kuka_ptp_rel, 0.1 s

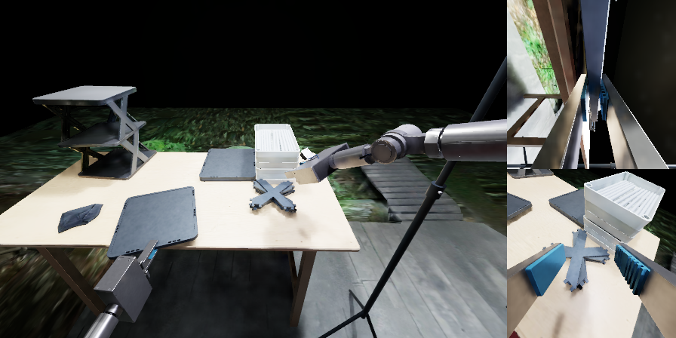R joints 12 76 138 58 -63 12 -5, 626 -131 176, 69 41 -60, 60 -78 17, 58. L joints -59 -104 104 -117 45 -2 -117, 441 302 24, 99 -11 -1, 1 2 100, 11. Torso joints 0. Base. Camera 53 1 545, 84 1 -54, 1 -100 0

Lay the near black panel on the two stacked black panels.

R: GRIP(58.2)
L: PTP_REL {A1 -0.26, A2 0.80, A3 0.82, A4 -1.12, A5 0.08, A6 1.64, A7 -0.41}
L: GRIP(0.0)
